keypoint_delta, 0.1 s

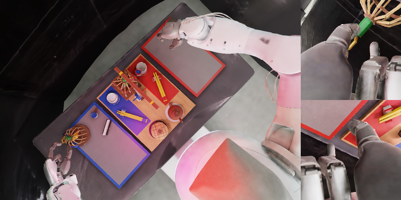R 84 859 360, -1 100 0, 73 1 -69, 42, tips -51 -68 200, -48 -120 200, -25 -78 96, -5 -80 91, 13 -87 81. L -400 844 -144, 23 55 80, -96 -1 28, 32, tips -47 74 196, -46 114 196, -27 76 99, -5 79 94, 13 84 84. Camera 1010, 0 100 9, 100 0 0

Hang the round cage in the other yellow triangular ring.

R500500500496500503503500497t500499500 L500501499496501501505500499t500500500i500500500m500500500
